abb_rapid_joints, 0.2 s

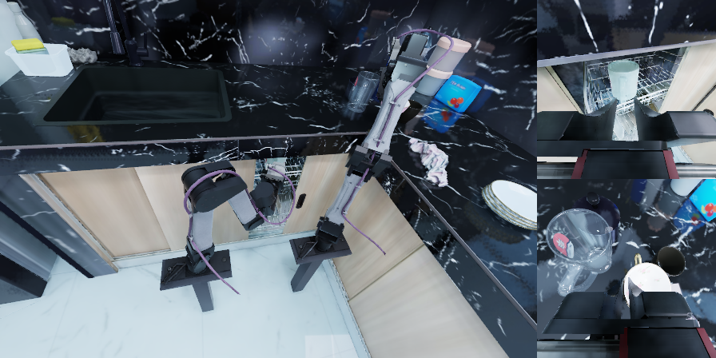R joints -36 105 156 -81 -1 -12, 309 -464 93, 71 -51 -49, -49 -85 17, 9. L joints -70 97 25 85 -46 10, 249 -78 -187, 91 -38 16, -38 -92 -1, 33. Camera -331 150 416, 65 -24 -72, -22 -97 11
T_ROB_R: MoveAbsJ [-36.3,104.6,156.1,-80.7,-0.8,-11.5], vmax, fine, tool0;
T_ROB_R: g_MoveTo 8.8;
T_ROB_L: MoveAbsJ [-70.0,96.8,25.2,85.3,-46.3,10.5], vmax, fine, tool0;
T_ROB_L: g_MoveTo 33.3;

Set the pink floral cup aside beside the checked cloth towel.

T_ROB_R: MoveAbsJ [-36.2,103.7,155.6,-79.2,-0.2,-11.2], vmax, fine, tool0;
T_ROB_R: g_MoveTo 0.0;
T_ROB_L: g_MoveTo 34.2;
